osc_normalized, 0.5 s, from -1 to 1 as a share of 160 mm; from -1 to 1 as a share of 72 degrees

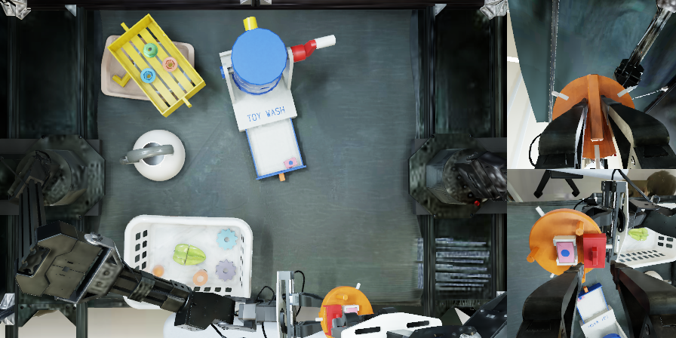R -220 -130 344, -26 32 -91, 5 95 31, 26. L -241 -139 256, 10 -95 29, 97 3 -26, 12. Camera 8 16 870, 1 -1 -100, 0 -100 1

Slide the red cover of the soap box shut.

[0.002, -0.001, 0.000, 0.000, 0.000, 0.000, 0.14, 0.000, 0.000, 0.000, 0.000, 0.000, 0.000, 1.00]
